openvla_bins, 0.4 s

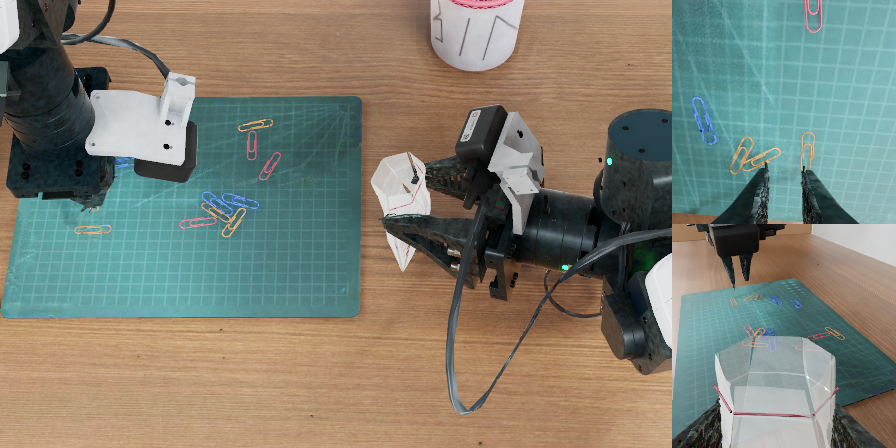R 58 -17 752, -91 -20 36, 36 -80 47, 48. L -195 -31 789, 5 45 89, 4 89 -46, 18. Camera 715, -3 -50 -87

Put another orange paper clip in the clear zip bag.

128 128 128 128 128 128 117 128 128 128 128 128 128 49
